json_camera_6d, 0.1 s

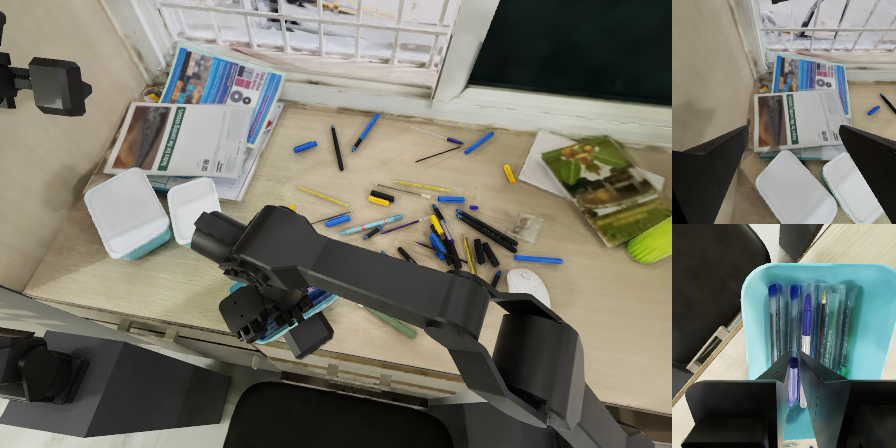R -81 130 560, -7 45 89, -55 -76 35, 6. L -393 -192 476, 8 -32 94, 99 13 -4, 86. Camera 600, 0 -48 -88
{"right": {"position": [-0.081, 0.130, 0.560], "rotation": [-0.832, 0.466, -0.301, -0.551, -0.759, 0.347], "gripper": 0.006}, "left": {"position": [-0.393, -0.192, 0.476], "rotation": [0.105, -0.938, -0.332, 0.991, 0.126, -0.043], "gripper": 0.086}}

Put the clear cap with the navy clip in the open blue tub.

{"right": {"position": [-0.081, 0.134, 0.566], "rotation": [-0.828, 0.470, -0.304, -0.556, -0.757, 0.344], "gripper": 0.019}, "left": {"position": [-0.393, -0.192, 0.476], "rotation": [0.104, -0.937, -0.333, 0.991, 0.125, -0.043], "gripper": 0.086}}
